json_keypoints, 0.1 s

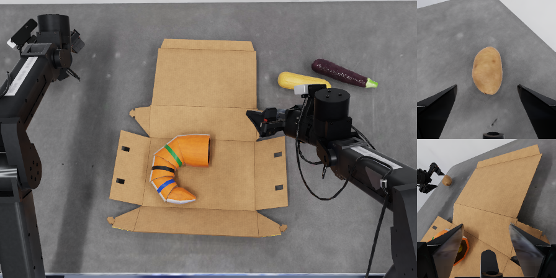R 435 -113 100, 56 70 -44, 43 -70 -57, 63. L 599 396 70, 54 45 -71, 76 -62 19, 85. Camera -15 -15 848, 46 2 -89, 2 -100 -1
{"right": {"points": [367.6, -196.6, 152.3, 417.3, -83.6, 123.2, 453.1, -141.4, 76.5]}, "left": {"points": [534.1, 341.5, 154.9, 639.5, 363.3, 80.0, 559.1, 428.6, 60.1]}}

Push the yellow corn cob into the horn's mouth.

{"right": {"points": [373.9, -201.3, 161.7, 437.2, -96.2, 129.0, 458.9, -158.3, 77.7]}, "left": {"points": [534.0, 341.5, 154.9, 639.7, 363.1, 80.2, 558.9, 428.7, 60.1]}}
